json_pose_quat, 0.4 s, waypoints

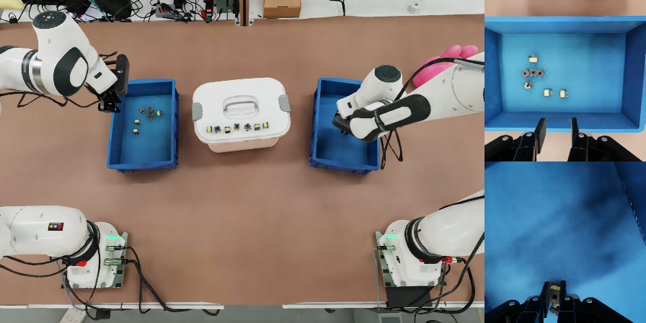R 412 -375 27, 0 -1 -100, 53 85 0, 16. L 418 439 212, -1 0 -100, -100 -6 1, 34. Camera -87 23 1040, 35 0 -94, 0 -100 -1
{"right": {"position": [0.412, -0.375, 0.027], "rotation": [0.002, 0.276, 0.961, -0.002], "gripper": 0.016}, "left": {"position": [0.418, 0.439, 0.212], "rotation": [0.004, 0.727, -0.686, -0.002], "gripper": 0.034}}

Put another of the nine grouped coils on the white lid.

{"right": {"position": [0.408, -0.351, 0.092], "rotation": [0.001, 0.330, 0.944, -0.003], "gripper": 0.000}, "left": {"gripper": 0.033}}
